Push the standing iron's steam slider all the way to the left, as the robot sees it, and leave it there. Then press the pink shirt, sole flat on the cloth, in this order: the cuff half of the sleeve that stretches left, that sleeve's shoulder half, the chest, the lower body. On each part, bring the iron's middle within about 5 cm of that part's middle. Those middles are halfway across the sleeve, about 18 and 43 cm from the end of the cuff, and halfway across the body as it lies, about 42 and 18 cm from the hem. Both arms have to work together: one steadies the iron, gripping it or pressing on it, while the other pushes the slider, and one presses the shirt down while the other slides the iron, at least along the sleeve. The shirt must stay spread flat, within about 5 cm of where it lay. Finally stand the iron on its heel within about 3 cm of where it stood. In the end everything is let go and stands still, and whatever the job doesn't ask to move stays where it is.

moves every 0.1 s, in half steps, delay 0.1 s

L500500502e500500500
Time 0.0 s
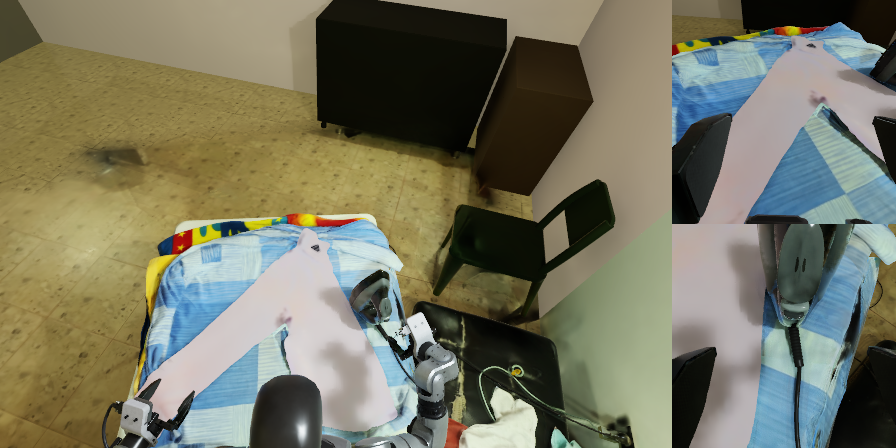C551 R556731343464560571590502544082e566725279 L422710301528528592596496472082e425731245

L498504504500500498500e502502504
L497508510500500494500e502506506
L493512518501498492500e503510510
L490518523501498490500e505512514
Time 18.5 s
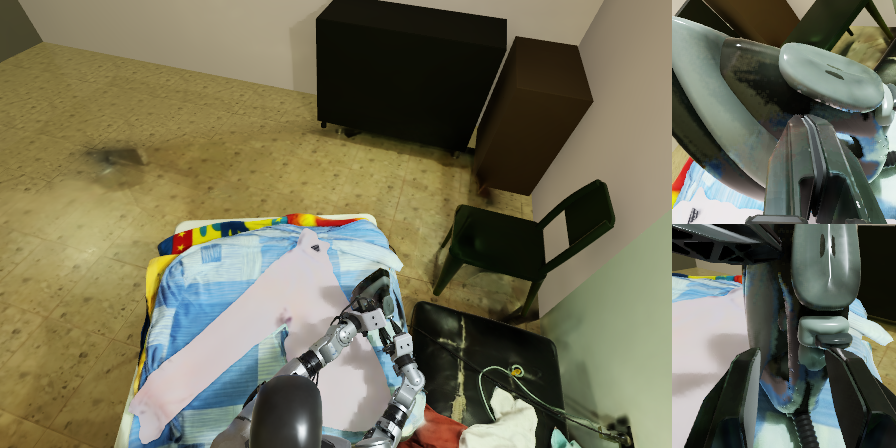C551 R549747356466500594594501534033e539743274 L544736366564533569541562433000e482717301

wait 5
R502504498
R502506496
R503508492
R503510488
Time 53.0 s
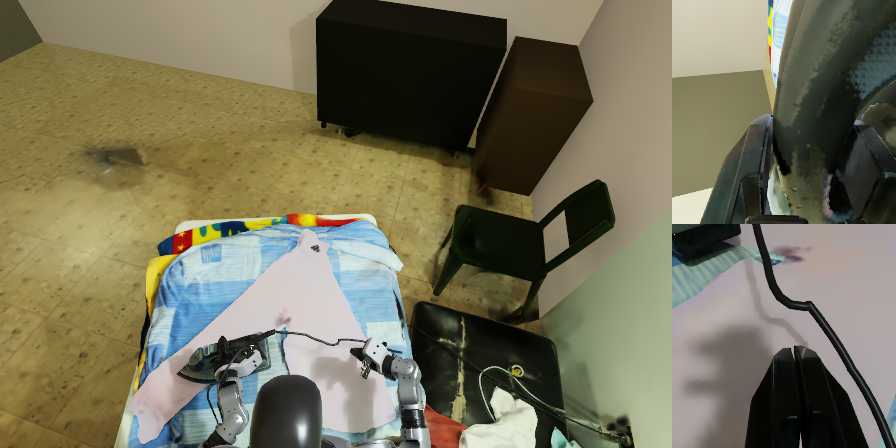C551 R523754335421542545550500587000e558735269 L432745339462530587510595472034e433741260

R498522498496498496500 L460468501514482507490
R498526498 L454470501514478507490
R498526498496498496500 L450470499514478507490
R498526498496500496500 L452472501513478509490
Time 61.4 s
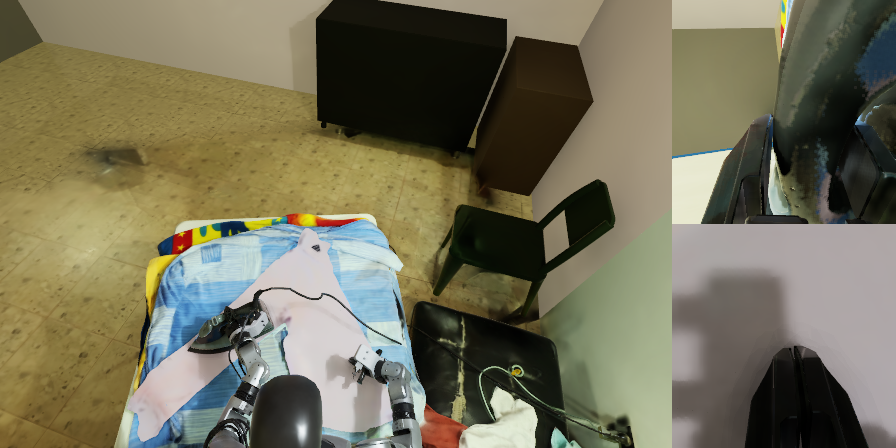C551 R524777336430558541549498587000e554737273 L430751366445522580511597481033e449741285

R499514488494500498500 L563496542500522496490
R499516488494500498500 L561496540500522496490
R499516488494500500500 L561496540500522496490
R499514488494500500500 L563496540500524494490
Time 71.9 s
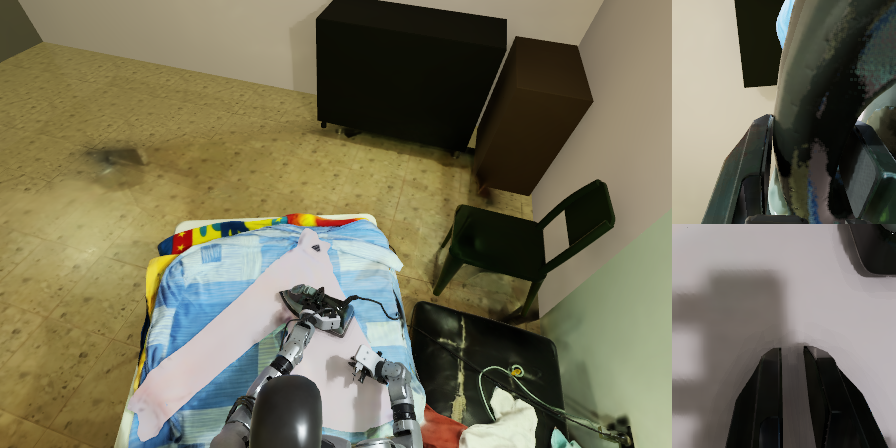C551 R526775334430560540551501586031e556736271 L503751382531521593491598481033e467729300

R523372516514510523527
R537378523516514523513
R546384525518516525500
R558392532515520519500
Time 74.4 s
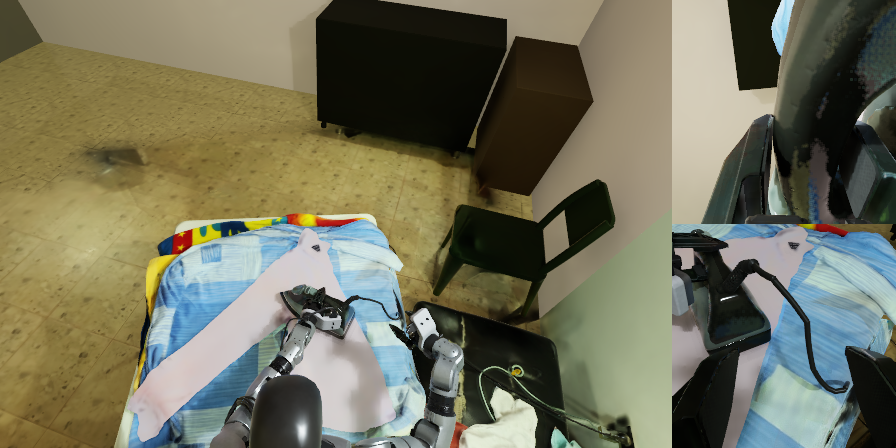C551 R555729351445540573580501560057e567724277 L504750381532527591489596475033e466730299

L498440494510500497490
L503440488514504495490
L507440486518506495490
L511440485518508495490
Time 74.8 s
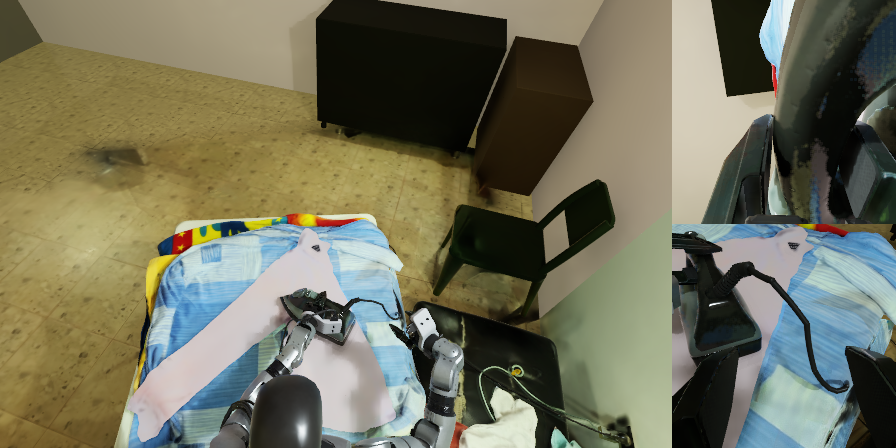C551 R555729351445540573580501560057e567724277 L505750376535532588487595471033e463733297

L511440485521508493490
L509438487521506493490
L509438487521506491490
L507438492521504491490
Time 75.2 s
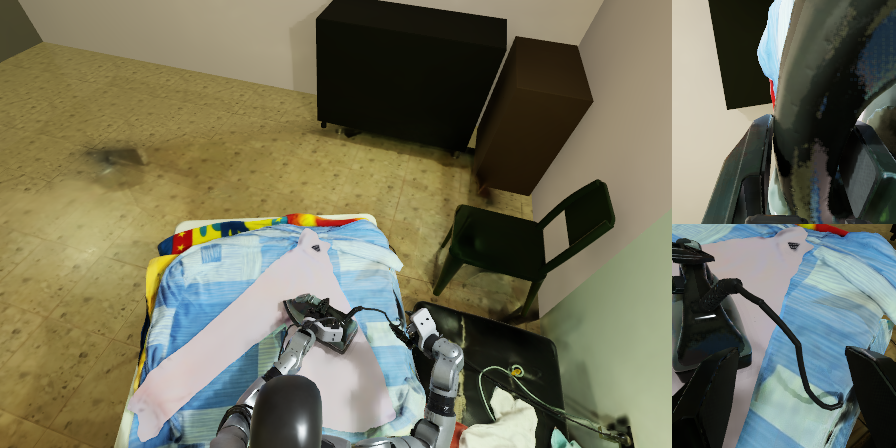C551 R555729351445540573580501560057e567724277 L508750370540533585484594471033e460736294

L505438492521504491490
L507438492521506491490
L507438488521506491490
L509438487521506491490
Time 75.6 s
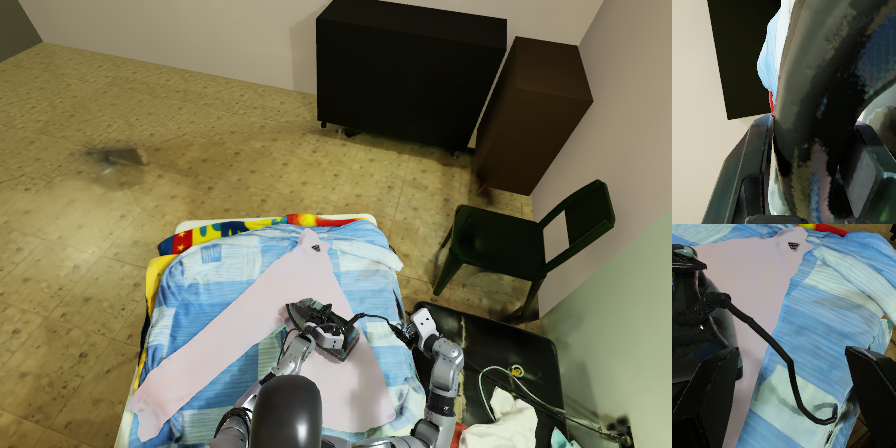C551 R555729351445540573580501560057e567724277 L509749366545533583483594472033e458738292

L509438485521506489490
L509440485521506489490
L507440486521506489490
L505442492521504489490
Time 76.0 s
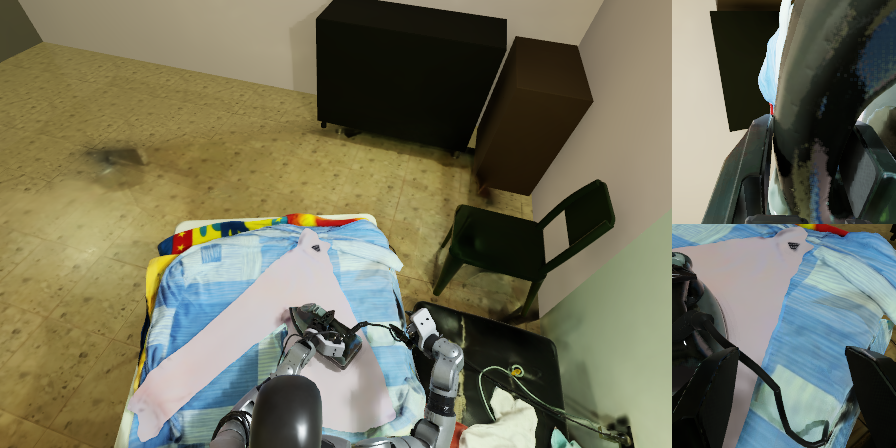C551 R555729351445540573580501560057e567724277 L512749360550533580481594473033e456739290

L505442492521504489490
L505444490519504489490
L507446486519506489490
L509444485519506489490
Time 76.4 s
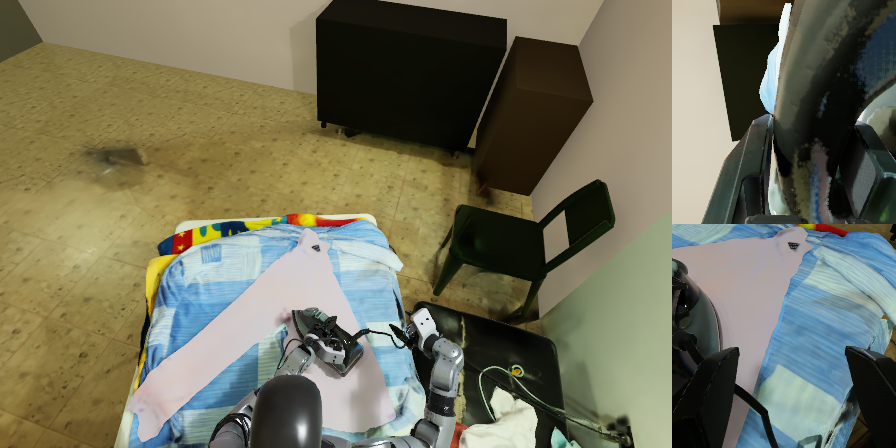C551 R555729351445540573580501560057e567724277 L513749355554533577480594474033e455741288

L509444485519506489490
L507446484519506487490
L507448484519506487490
L505448490519504487490
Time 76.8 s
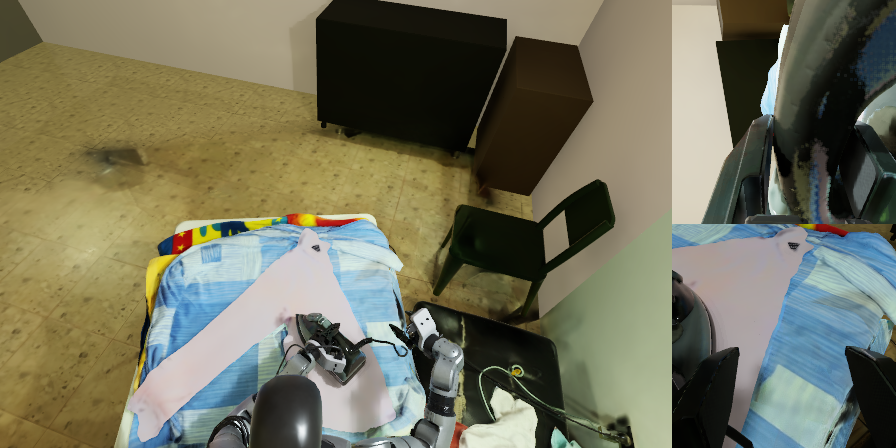C551 R555729351445540573580501560057e567724277 L516748350559533574478594475033e453742286

L507446490519504487490
L505448488517504487490
L507452484517506487490
L507454482517506487490
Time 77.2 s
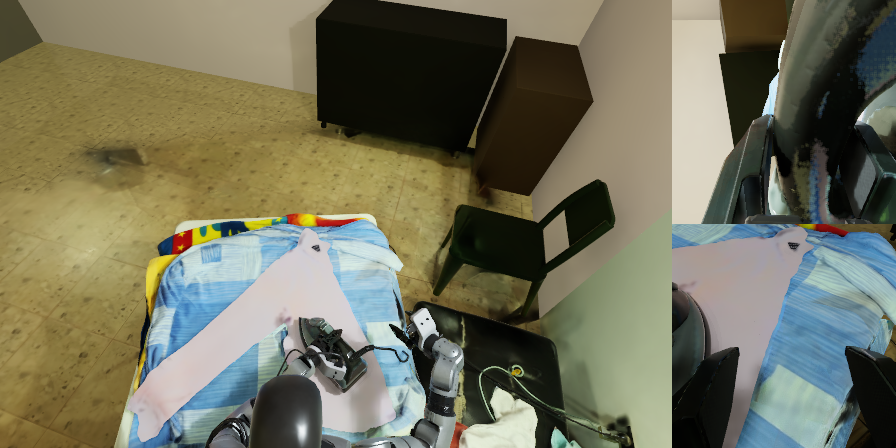C551 R555729351445540573580501560057e567724277 L517748345563532571477595477033e452742284

L509452483517506487490
L507450482517506487490
L509452483517506487490
L507454490515504487490
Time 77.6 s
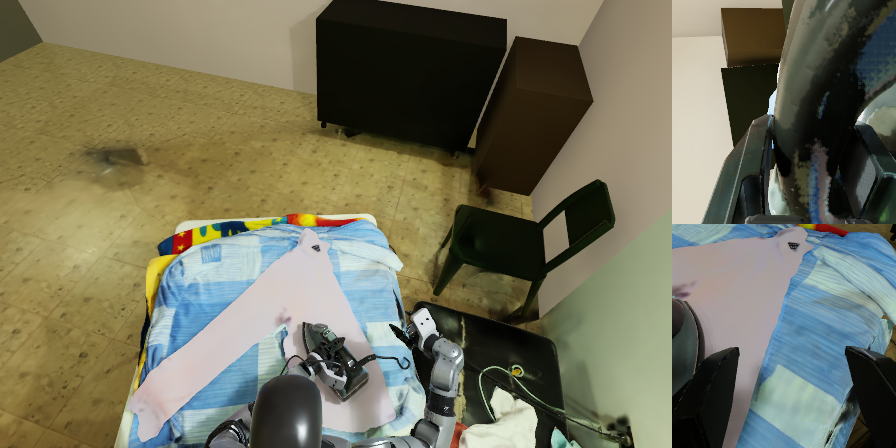C551 R555729351445540573580501560057e567724277 L519749339567532567476595479033e450743282

L507456490515504487490
L505456486515504485490
L507458482515504485490
L509456481515506485490
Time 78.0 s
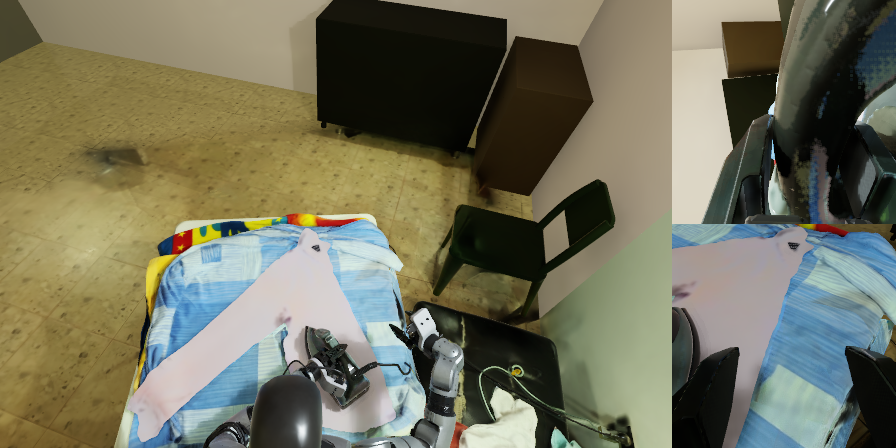C551 R555729351445540573580501560057e567724277 L521750334570533563474594479033e449744280

L509454485517506485490
L509456487515504485490
L509456489515504483490
L507456490513504483490
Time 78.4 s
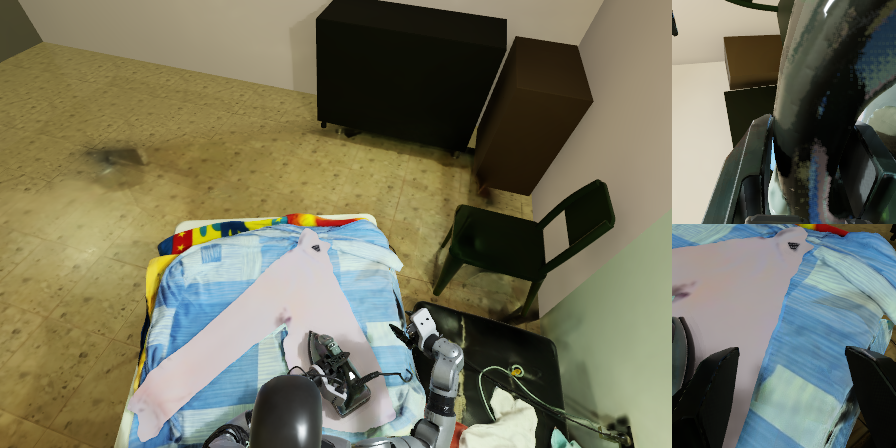C551 R555729351445540573580501560057e567724277 L522750329574532559474595481033e448744279

L504456494513502485490
L502464502513498485490
L502470506513496485490
L499474510513496485490
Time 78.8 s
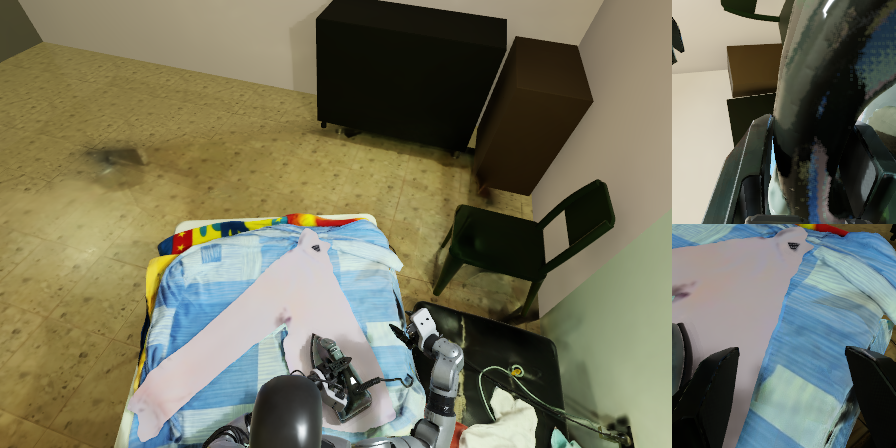C551 R555729351445540573580501560057e567724277 L523750326576531557474595483033e448744278

L499478512511496487490
L497480512509496489490
L497484512509494489490
L495486512509494489490
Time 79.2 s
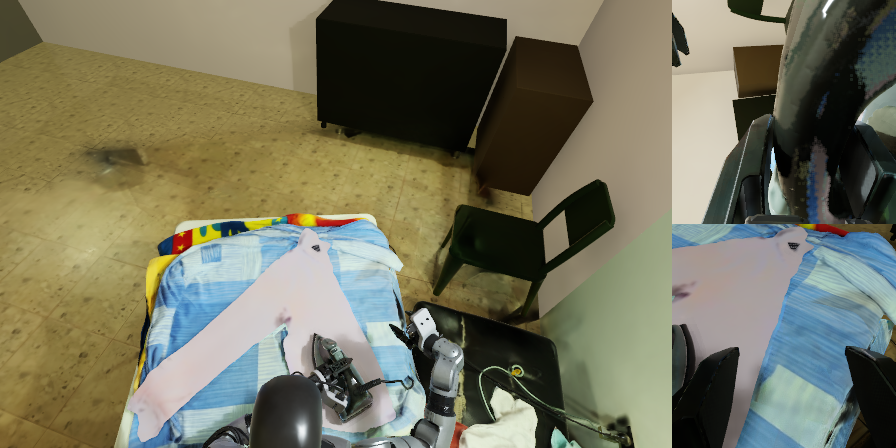C551 R555729351445540573580501560057e567724277 L524750326577528558476596485033e448745277

L495486512507494490490
L495488512507496492490
L493490512504496494490
L493492512504494494490
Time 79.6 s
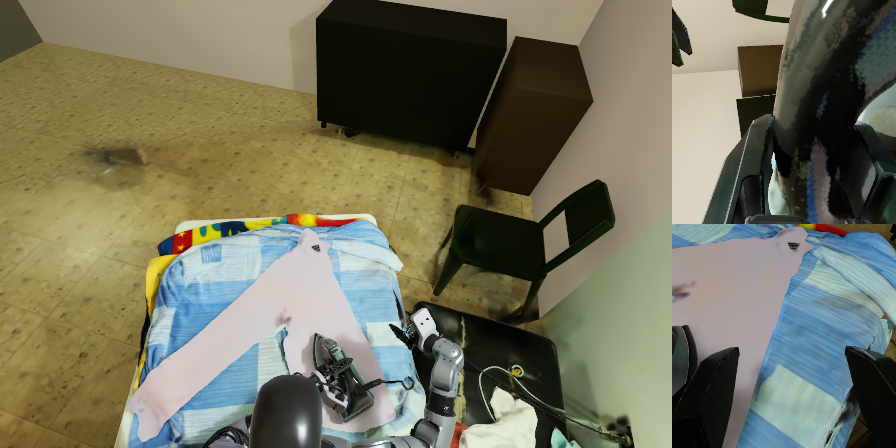C551 R555729351445540573580501560057e567724277 L524751327577526558478596486033e448745277

L493494512504494494490
L493496512504494494490
L491498509504494494490
L491500509504494496490
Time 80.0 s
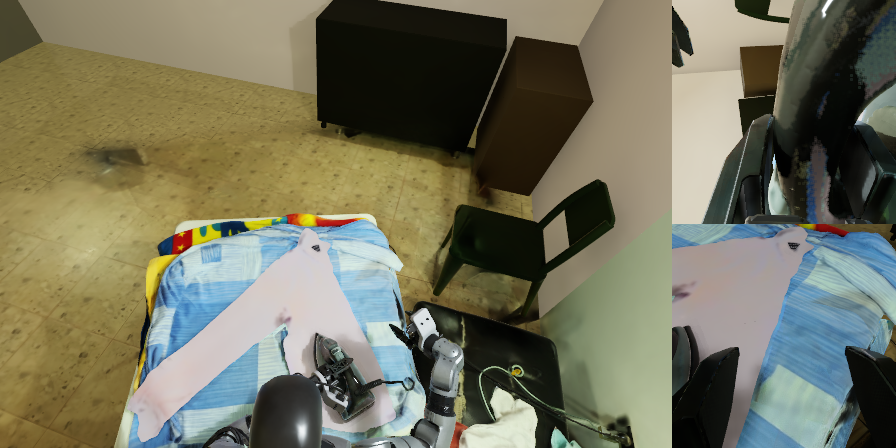C551 R555729351445540573580501560057e567724277 L524751327577525558479597487033e448745277

L491502509502494496490
L491506509502496498490
L489508509
L489508507
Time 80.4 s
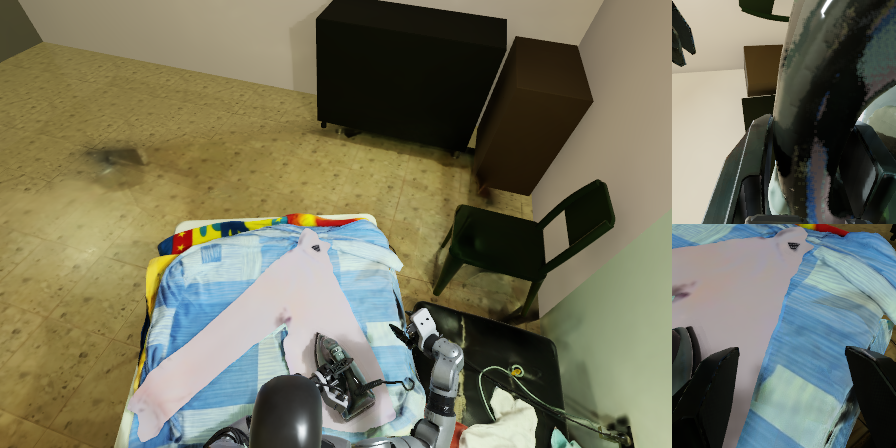C551 R555729351445540573580501560057e567724277 L525751327578523559480597488033e448745277

L489508507
L489508509
L487508509
L487508507
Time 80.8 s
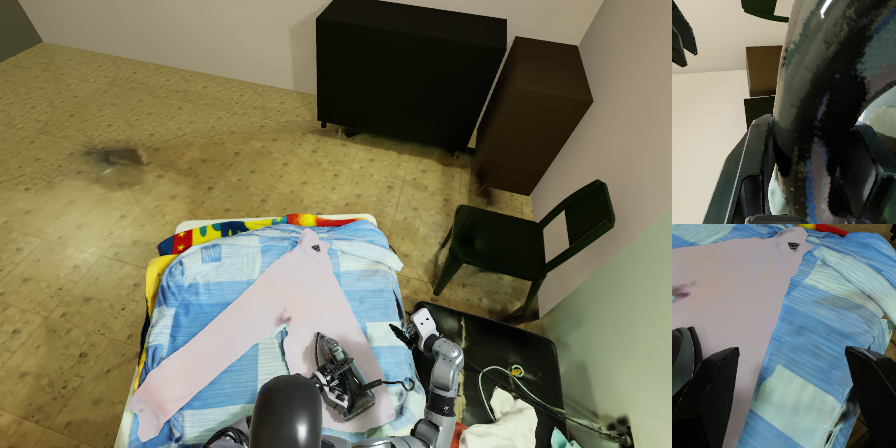C551 R555729351445540573580501560057e567724277 L525751327578522559481597489033e448745277

L487506507
L489506507
L492504505
L494502504
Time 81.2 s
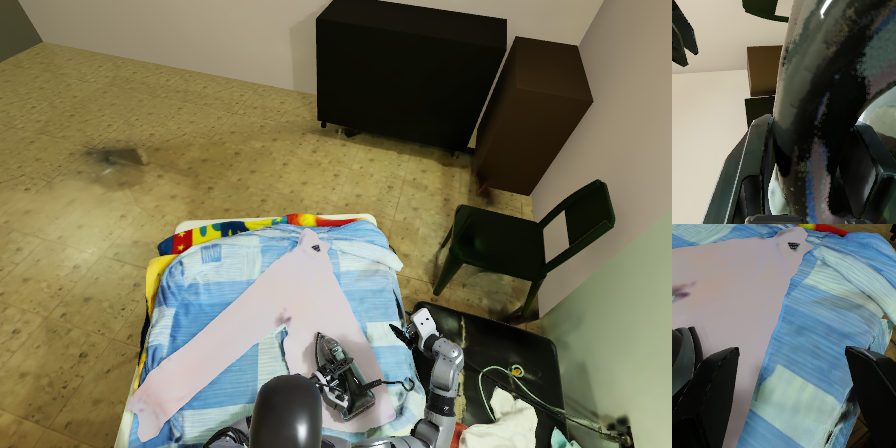C551 R555729351445540573580501560057e567724277 L525751327578522559481598489033e448745277

L496502504
L496502504
L498502504
L498500504
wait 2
L491498513
L486496523
L484494529
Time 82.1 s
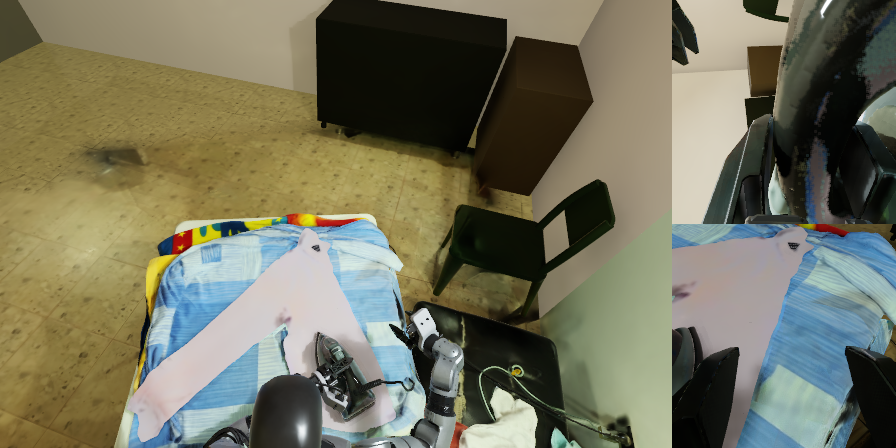C551 R555729351445540573580501560057e567724277 L524751328579522558482598488033e448745277

L480494535
L479496537
L477494537
L484496529
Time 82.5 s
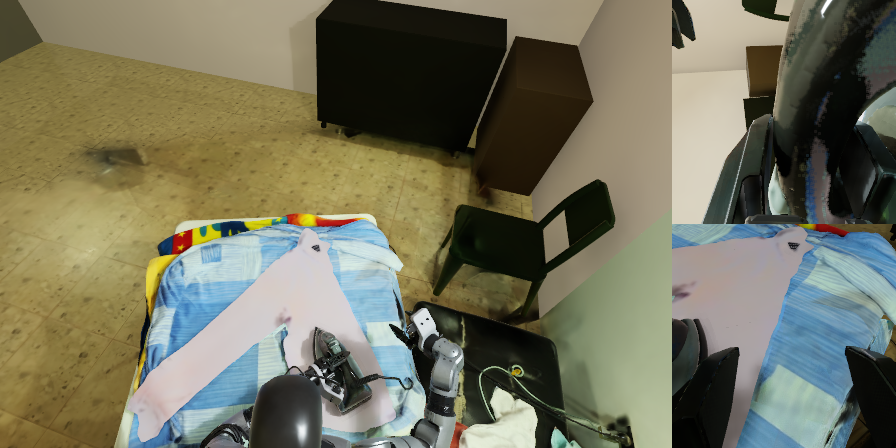C551 R555729351445540573580501560057e567724277 L522751332578522558481597488033e447743280

L489480517
L493466510
L493452510
L499442510504500494490
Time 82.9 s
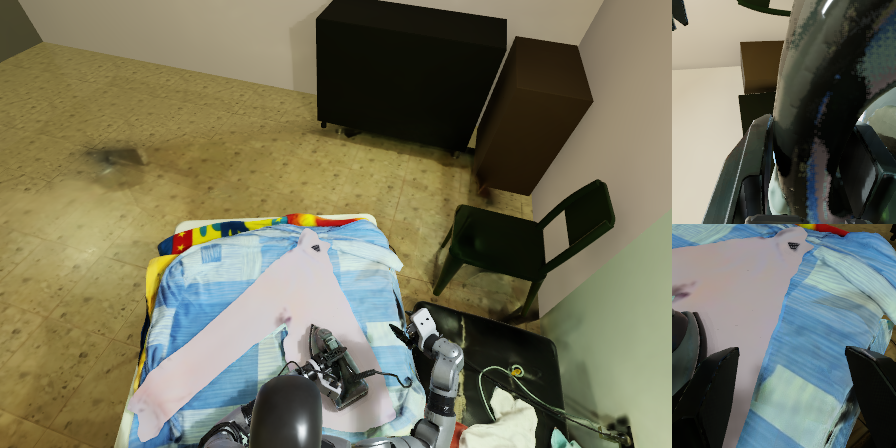C551 R555729351445540573580501560057e567724277 L519750335576527559477596485033e446743281

L501444518507496490490
L500446528511492489490
L502446534513490489490
L501444538515488489490
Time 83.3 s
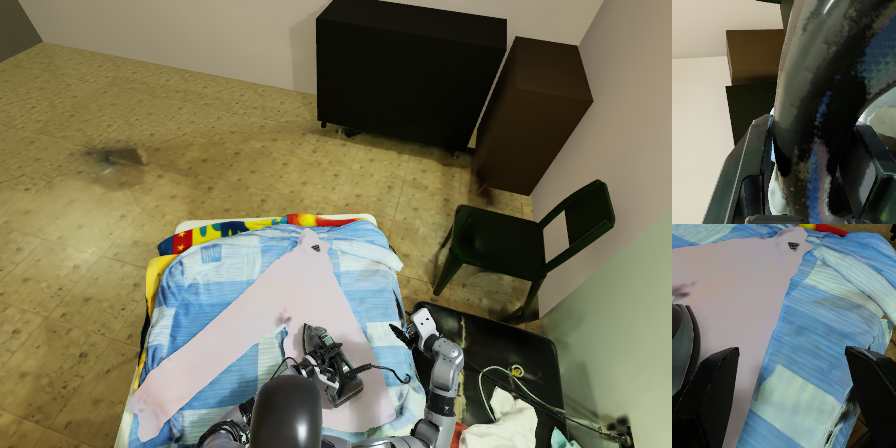C551 R555729351445540573580501560057e567724277 L516750338571532563475595480033e446742282

L503444538515488487490
L506444528517492487490
L508448529517494487490
L508452531519494487490
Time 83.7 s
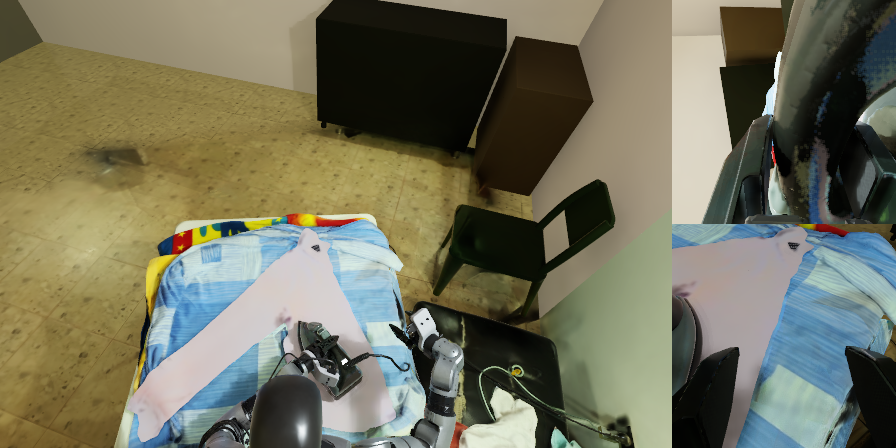C551 R555729351445540573580501560057e567724277 L514750343566532568477595477033e447742283

L506454534519492487490
L504458534517492489490
L504460532517492491490
L504462530515494491490
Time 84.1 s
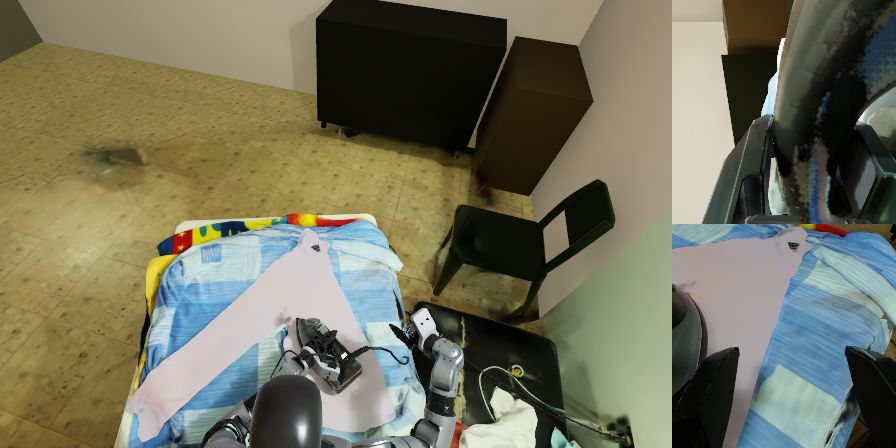C551 R555729351445540573580501560057e567724277 L513750347562530572479595478033e449742284

L504464526515494491490
L504464522515496491490
L507470517515498493490
L507474513513500493490
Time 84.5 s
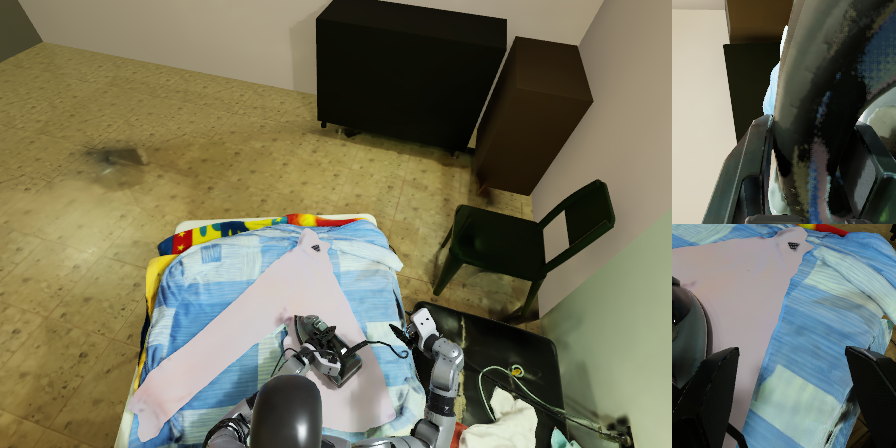C551 R555729351445540573580501560057e567724277 L512750350560529575481596478033e450742284

L507478511513500493490
L507480509510502495490
L508484507510502495490
L508486507508502497490
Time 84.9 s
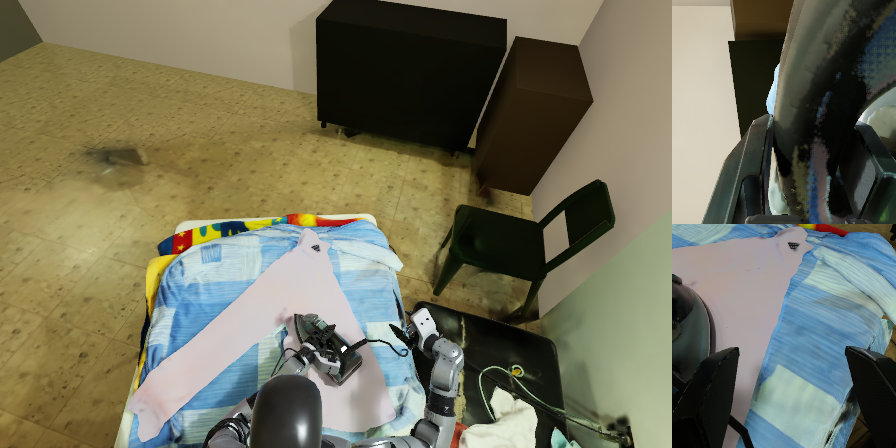C551 R555729351445540574580501560057e567724277 L512750351560526576483597481033e450742284

L508488505508502497490
L508490503506502496490
L508492503506504498490
L508494503504502498490
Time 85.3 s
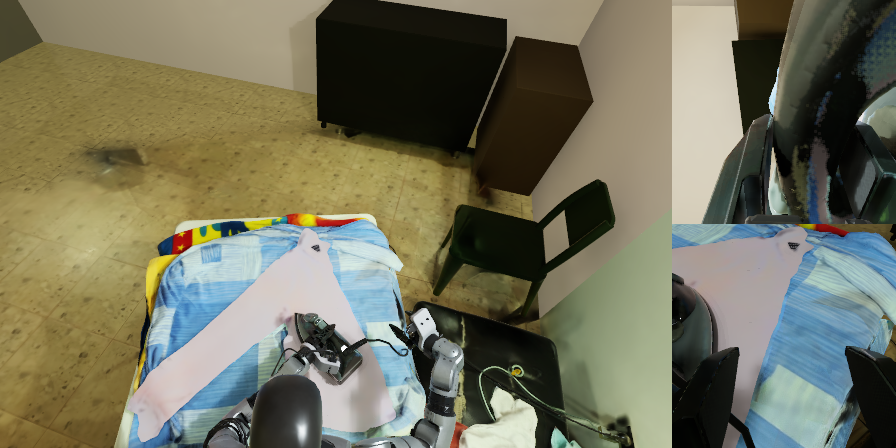C551 R555729351445540574580501560057e567724277 L512751351560524576483597482033e450742285

L508496501
L508498501
L508500499
L508504499
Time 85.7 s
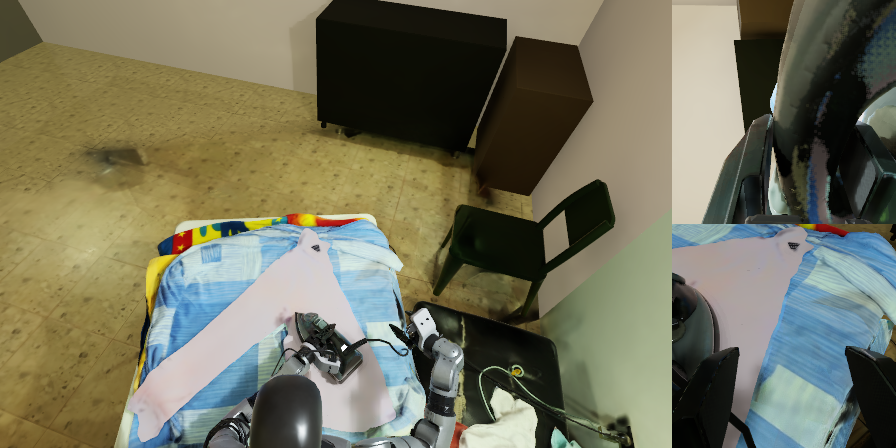C551 R555729351445540574580501560057e567724277 L512751352560523577484597483033e450742285

L508504499
L506508496
L506508496
L506506496
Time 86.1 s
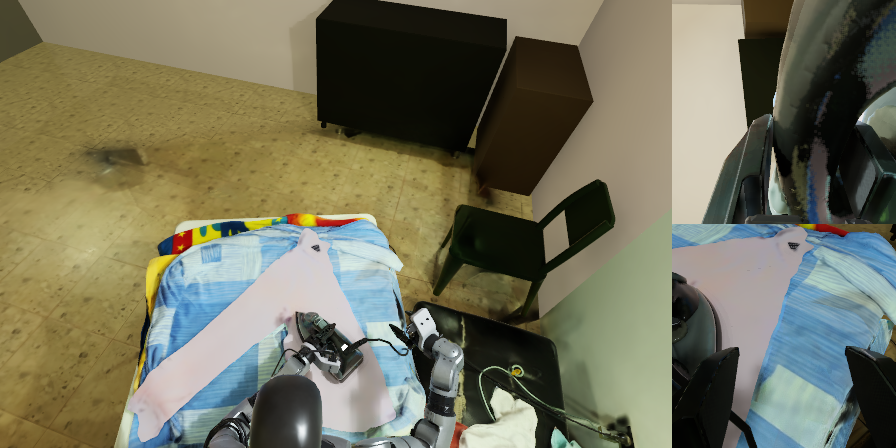C551 R555729351445540574580501560057e567724277 L512751352560521577486598484033e451742285

L506506494
L508504495
L506504494
L506506494
L506506494
L506506494
L506506494
R490500503 L506504496500504502514
R479500509500498498500 L504504496500502502514
R469502514 L504502496500502500511
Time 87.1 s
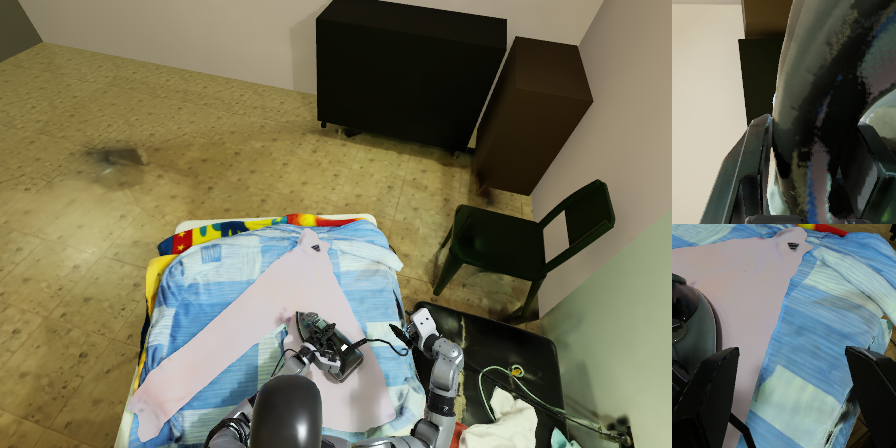C551 R554729351445539574580500560057e567724278 L512753352559524577484597482045e451742284

R465506514 L506492498
R465506514496498498500 L506490498
R467506514 L506490498
R467506514496496498500 L504490500
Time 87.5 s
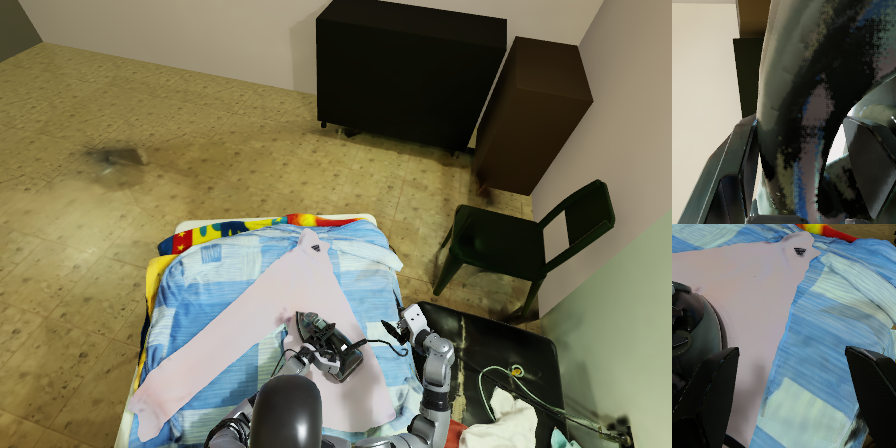C551 R548729354444540572579501561057e565724280 L512753352559524577484597482046e451742284

R473506510 L504488500
R471508510 L503486492
R469508510496498498500 L499484486
R465506510 L497482482504502496500
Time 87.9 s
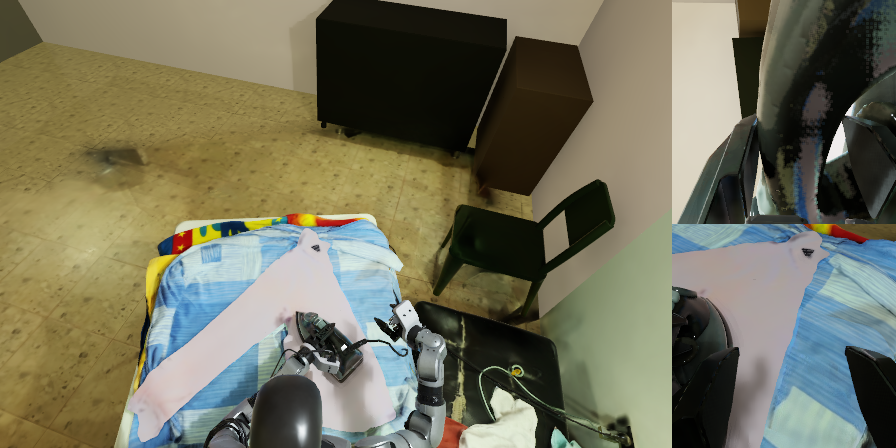C551 R543729356443541571578501562057e564725283 L511752352559524577484597482046e450742284

R465508510496498498500 L497482480504502496500
R465508508496498498500 L497482480504504496500
R465508510496496496500 L497482480504504498500
R465506510 L497482480504504498500
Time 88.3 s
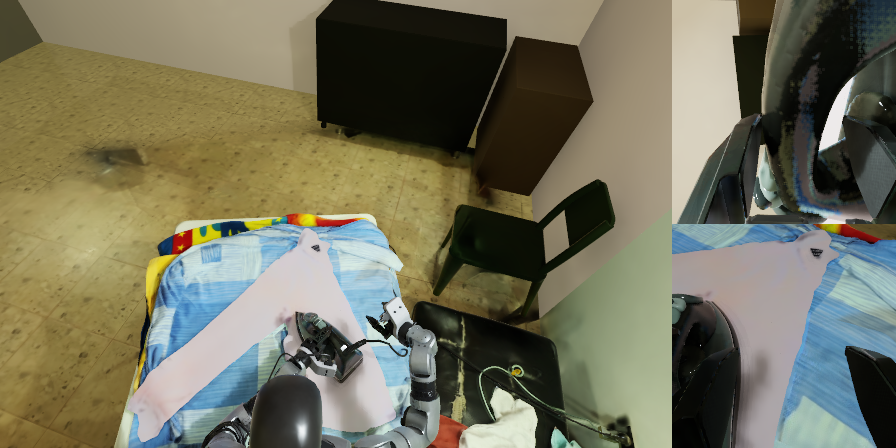C551 R538730357442543569577501563057e562725285 L509752349558524578485597481046e448743281

R471506508 L499482484506504498500
R472508504498498498500 L497482480506504498500
R470506502496498498500 L494480476504504498500
R466506502496496496500 L490478471504504498500
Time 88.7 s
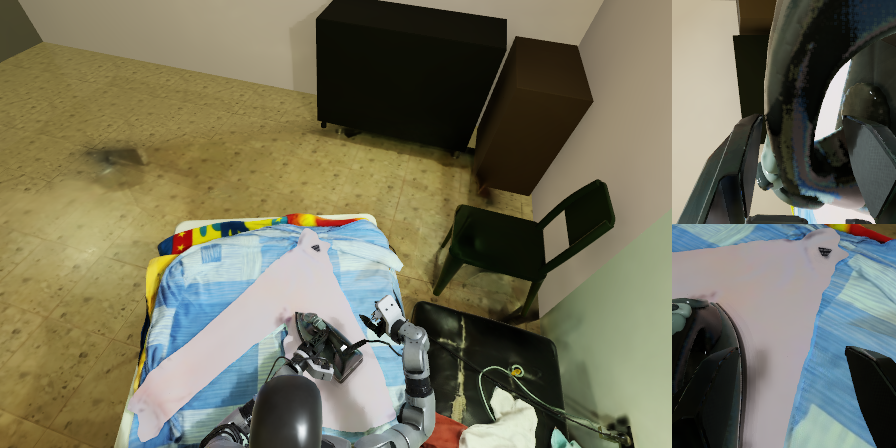C551 R533731358442545568576501564057e561725288 L506751346558524578485597481046e445743278

R464506501496496496500 L490474471506504496500
R464508501 L492470471506504496500
R464508501498498498500 L494468474508506495500
R466506502498496496500 L492468473508506495500
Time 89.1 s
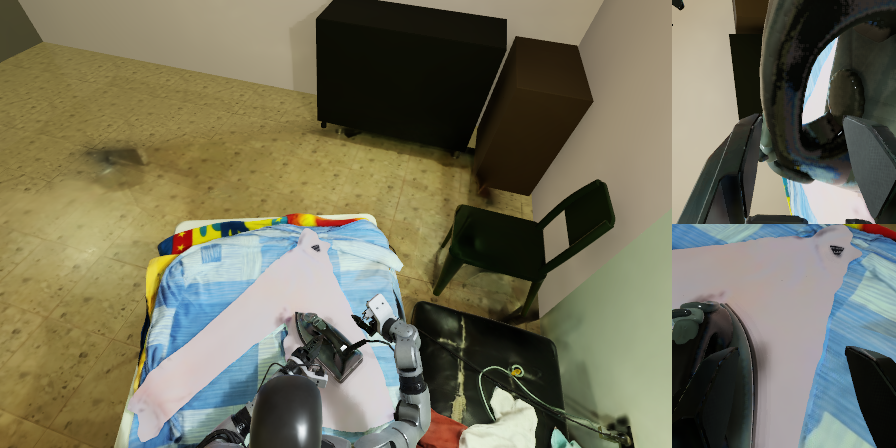C551 R528732359442547566575501566057e559725290 L503750341558525578484597480046e441743274

R466506502496496496500 L492470471508504497500
R476504500 L499472480506504494500
R474508498 L499472480506504496500
R472508496498498496500 L495472480506504496500
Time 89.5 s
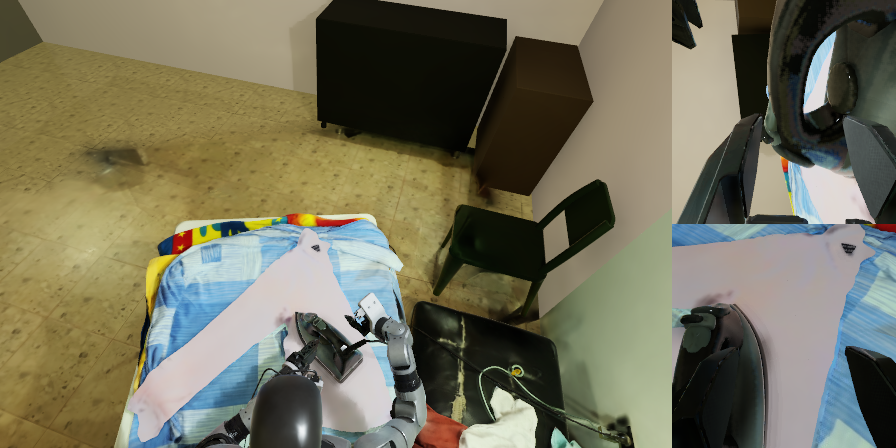C551 R523733358441549564574502567057e557726292 L500748338558525578485597481046e438743271

R466508496498496496500 L492470473506504496500
R466508496496496494500 L492466473506504496500
R464510496496496496500 L492466473506504496500
R464510496496496496500 L492466473508504497500
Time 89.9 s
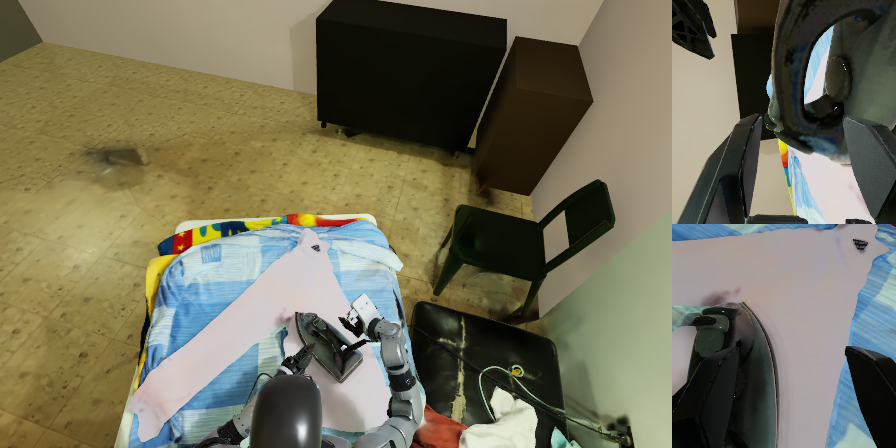C551 R518734358441552562573501568057e555726293 L497746334558525577485597480046e435742267

R466510496 L492468473508504497500
R468508496498498496500 L492468475506504496500
R476504496 L497472482506504496500
R478504496498498496500 L505478488506504494500
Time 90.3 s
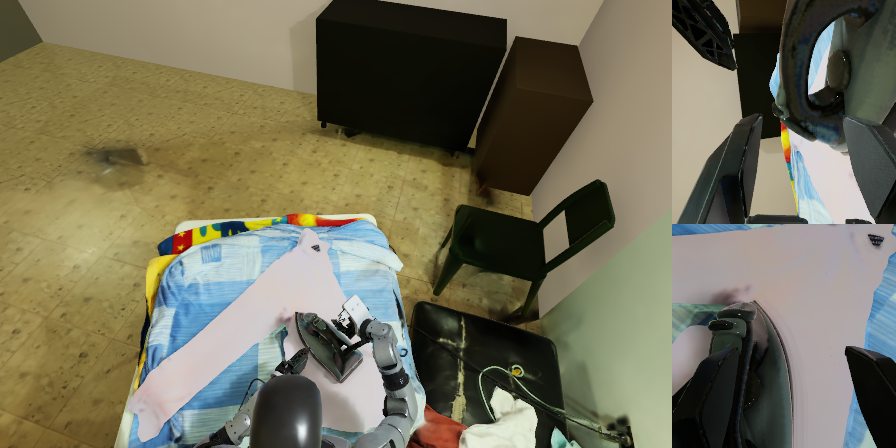C551 R514736357441554560572502569057e552727294 L494743330558525578484597481046e432740265

R476506494498496496500 L509484493506504496500
R474506494 L508486495504504496500
R476506496498498496500 L508486495504504496500
R476506496 L508488495504504496500
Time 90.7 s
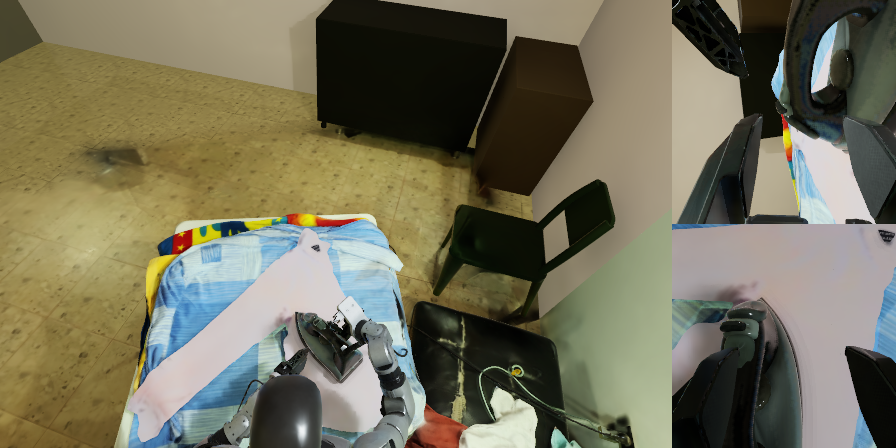C551 R511737356442556559572502570057e551727295 L494742330558524578485597481046e432740264

R478506496498498496500 L506490496504504496500
R480504497 L504494498
R482504497 L502498498
R482504497500498498500
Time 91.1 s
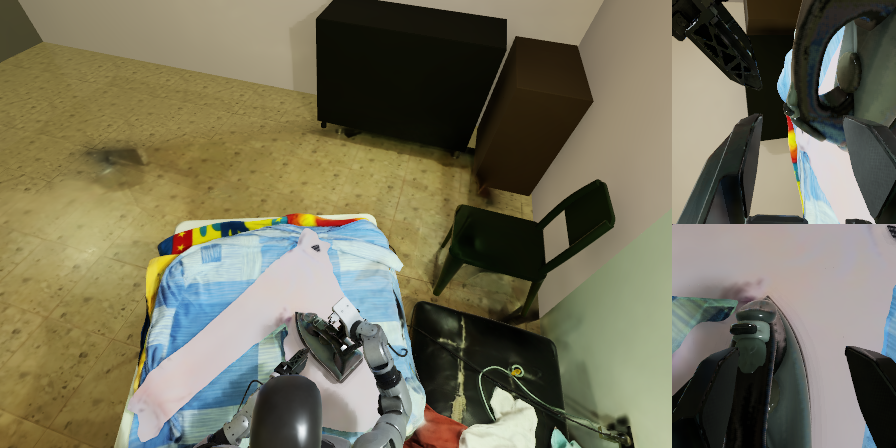C551 R508739355442558557571502570057e549727296 L494741330559522578486598483046e432740264

R484502497
R486502497500498498500
R484500499500496498500
R484502499
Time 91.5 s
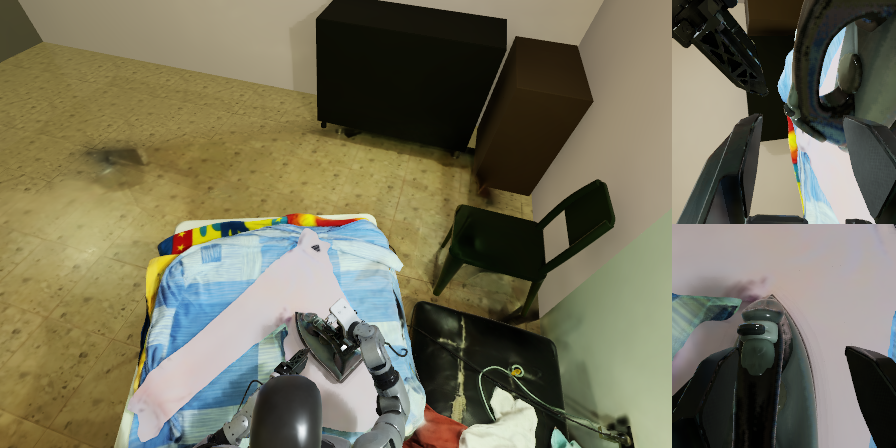C551 R507739354442559557571501571057e548728296 L494741330559521578486598484046e432740264

R484502499
R486504499
R486504499498500498500
R486502499
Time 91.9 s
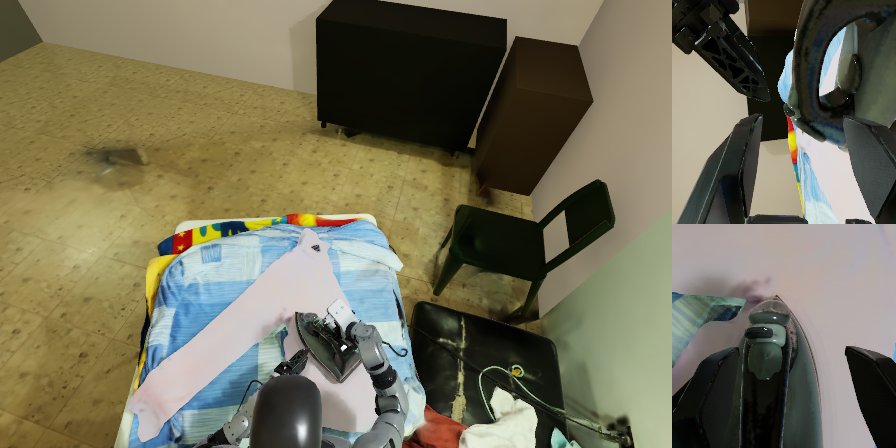C551 R505740354442559556570501571057e548728296 L494741330559521578486598484046e432740264

R486502497498498498500
R486504497
R486502499
R488502499
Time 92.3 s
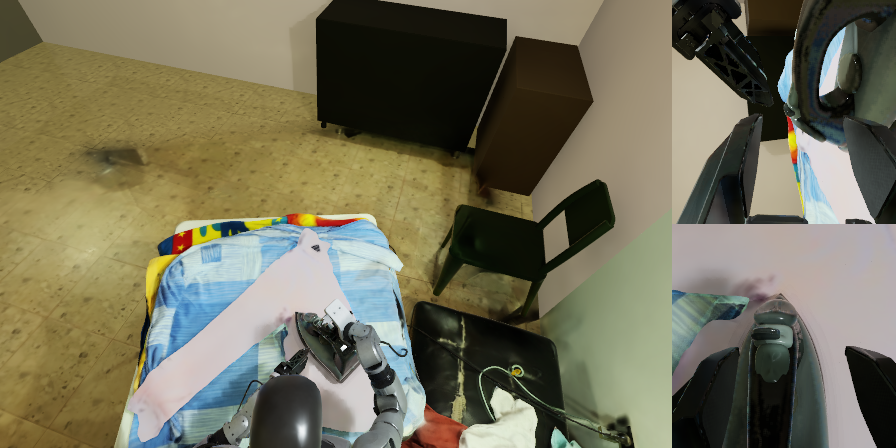C551 R504740354442560555570502572057e547728297 L494741330559521578486598484046e432740264

R492500501 Le506506494
R492500501 Le506506494
R492500501
R494500502
